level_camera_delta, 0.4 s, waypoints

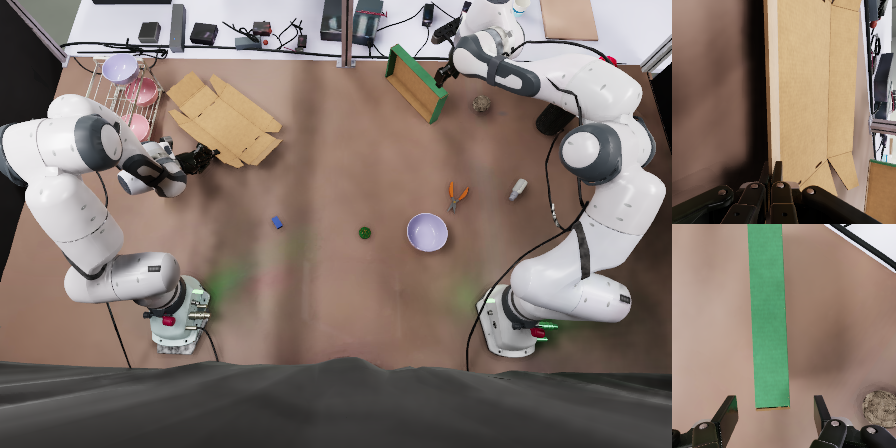R 363 1009 859, -6 99 11, 82 -1 57, 66. L -460 1190 690, 56 54 63, 36 -84 40, 4. Camera 1219, -1 95 32, 100 1 0

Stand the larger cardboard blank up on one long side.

R500500500500500500501 L500502499499500500497
